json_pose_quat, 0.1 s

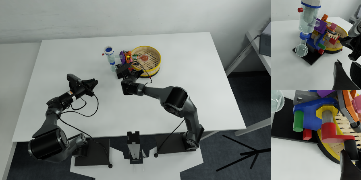R 393 -17 122, 77 -18 -61, 19 -85 50, 15. L 296 200 205, 68 -68 -27, -64 -74 22, 15. Camera -144 -4 924, 46 -1 -89, -6 -100 -1
{"right": {"position": [0.393, -0.017, 0.122], "rotation": [0.194, 0.874, 0.199, 0.399], "gripper": 0.015}, "left": {"position": [0.296, 0.200, 0.205], "rotation": [0.293, 0.769, -0.215, 0.526], "gripper": 0.015}}

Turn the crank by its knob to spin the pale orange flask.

{"right": {"position": [0.393, -0.020, 0.106], "rotation": [0.194, 0.878, 0.199, 0.390], "gripper": 0.011}, "left": {"position": [0.295, 0.200, 0.205], "rotation": [0.293, 0.768, -0.216, 0.527], "gripper": 0.016}}
